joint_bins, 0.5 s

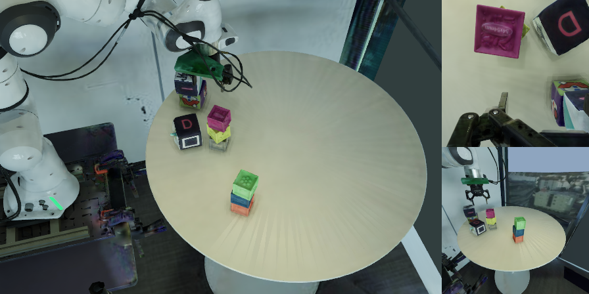R joints 7 5 9 -128 -3 133 -38, 522 151 186, 2 0 -100, -85 53 -2, 88. Camera 324 -791 1216, 14 56 -81, 97 -24 0

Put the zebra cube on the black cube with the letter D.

139 132 139 132 127 127 133 254
